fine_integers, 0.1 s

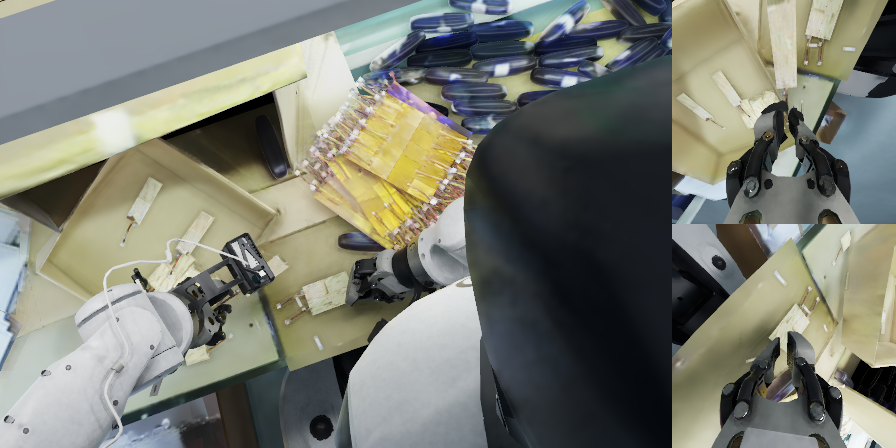R 185 80 33, 0 68 -73, 61 58 54, 9. L 227 263 120, 12 -28 -95, -97 -22 -5, 2. Camera 121 130 1076, 16 -6 -99, -34 -94 0
18541,8015,3289,-8725,-25737,-10136,893,22662,26270,11983,23175,-18589,3992,198

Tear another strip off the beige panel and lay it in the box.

18556,8001,3278,-8744,-25723,-10140,932,25644,28647,12190,23955,-17784,4482,0
